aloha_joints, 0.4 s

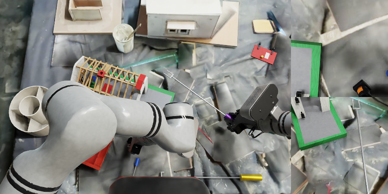R joints 8 67 -99 -112 -101 -71 157, 306 -249 73, 29 35 -89, 77 -64 0, 18. L joints 54 98 0 77 57 66 -165, 244 45 68, 7 31 -95, -97 23 0, 33. Camera 108 2 853, 32 1 -95, 0 -100 -1
[0.946, 1.709, -0.001, 1.338, 0.992, 1.154, -2.881, 0.52, 0.148, 1.175, -1.728, -1.959, -1.767, -1.231, 2.743, 0.28]

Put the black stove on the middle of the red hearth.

[0.975, 1.763, 0.028, 1.316, 1.017, 1.115, -2.892, 0.51, 0.148, 1.175, -1.728, -1.959, -1.767, -1.231, 2.743, 0.00]
